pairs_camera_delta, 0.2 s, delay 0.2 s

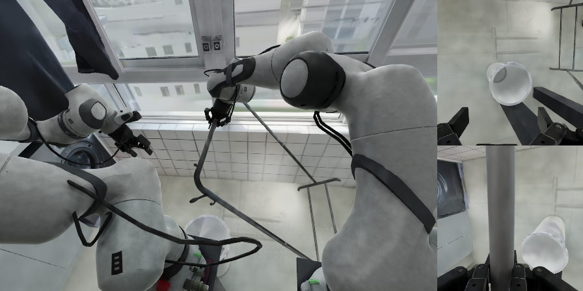R -31 -93 989, -35 67 65, 92 36 13, 23. L -329 42 869, 40 65 64, 90 -14 -42, 88. Camera 1809, -10 -67 -74

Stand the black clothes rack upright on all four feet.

R: position x=-15 y=-42 z=-79 rotation rx=+1.3 ry=-7.2 rz=+5.3 grip=-23 | L: position x=-12 y=+1 z=+13 rotation rx=-0.8 ry=+2.8 rz=+0.0 grip=-1
